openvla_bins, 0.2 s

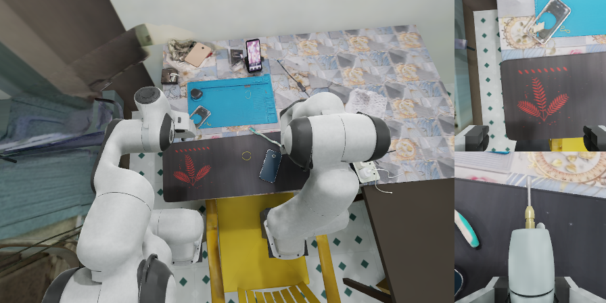R 342 -20 1120, -3 15 99, 97 -25 7, 32. L -214 -49 886, 0 37 93, 100 -3 1, 78. Camera 1106, -2 -33 -95

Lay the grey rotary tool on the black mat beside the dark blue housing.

128 138 131 129 130 133 91 128 128 128 128 128 128 254
